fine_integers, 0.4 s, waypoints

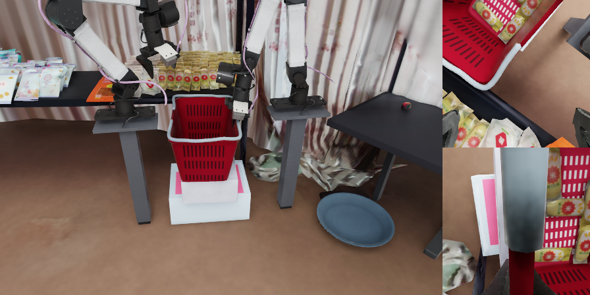R 18 -78 -39, -12 20 -97, 10 98 19, 6. L 99 175 154, 9 -12 -99, -56 82 -15, 90. Camera -1004 128 518, 83 -13 -54, -15 -99 0
1811,-7797,-3915,-1264,-29920,-2957,561,9938,17468,15449,-9120,29445,-2270,8960

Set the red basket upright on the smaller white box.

1950,-7976,-3615,-1291,-29921,-2917,5032,9922,17449,15456,-9124,29456,-2284,8960
